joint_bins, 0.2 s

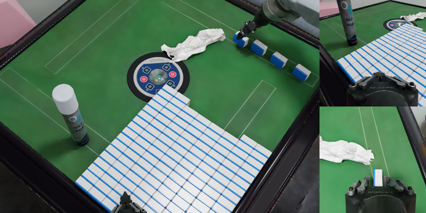R joints 12 26 -85 42 87 -34 -26, 543 -692 45, 41 -3 -91, -7 -100 0, 34. L joints 35 -53 53 -114 -66 20 -49, 413 -72 47, 65 -45 -61, -57 -82 0, 0. Camera 137 76 987, 36 -36 -86, -70 -72 0

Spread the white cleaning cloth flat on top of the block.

132 121 139 154 155 113 176 102 124 124 120 126 119 133 118 35
